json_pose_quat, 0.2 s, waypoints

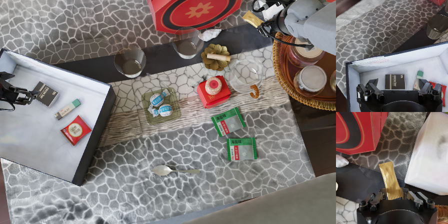R 575 -438 40, 38 1 -92, 27 -96 10, 31. L 567 260 155, 29 -36 -89, -77 -64 1, 84. Camera 124 11 1200, 24 -8 -97, -31 -95 0
{"right": {"position": [0.575, -0.438, 0.040], "rotation": [0.022, 0.970, 0.143, 0.195], "gripper": 0.031}, "left": {"position": [0.567, 0.260, 0.155], "rotation": [0.104, 0.881, -0.409, 0.214], "gripper": 0.084}}

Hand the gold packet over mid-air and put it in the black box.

{"right": {"position": [0.569, -0.434, 0.063], "rotation": [0.014, 0.970, 0.139, 0.197], "gripper": 0.009}, "left": {"position": [0.567, 0.261, 0.155], "rotation": [0.104, 0.880, -0.410, 0.214]}}
